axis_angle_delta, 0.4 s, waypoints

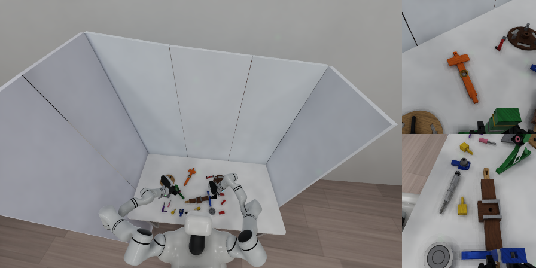R 345 -92 70, -7 38 -92, 98 18 0, 24. L 378 181 119, 40 -41 -82, -71 -71 1, 42. Camera -51 -41 1334, 63 2 -77, 2 -100 -2

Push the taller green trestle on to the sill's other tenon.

right gripper: 0.0
left position: 0.2 -0.2 -0.3; rotation: -0.33 -0.89 -0.33 0.5; gripper: 0.0
